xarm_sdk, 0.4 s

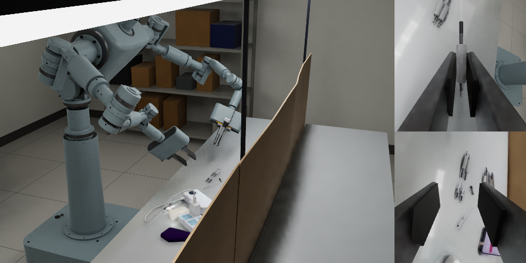R 374 -58 109, 45 58 -68, 77 13 62, 43. L 416 205 95, -19 -64 -75, -89 -21 40, 11. Camera 1001 -1676 867, -32 88 -34, 94 34 0
right.set_servo_cartesian([373.5, -57.5, 109.3, 137.5, -22.9, 119.3])
right.set_gripper_position(413)
left.set_servo_cartesian([416.0, 204.5, 95.0, 151.9, -32.1, -61.2])
left.set_gripper_position(102)

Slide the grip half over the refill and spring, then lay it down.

right.set_servo_cartesian([373.4, -57.5, 109.2, 137.5, -22.9, 119.3])
right.set_gripper_position(408)
left.set_servo_cartesian([409.4, 216.3, 54.8, 162.5, -19.6, -62.7])
left.set_gripper_position(48)
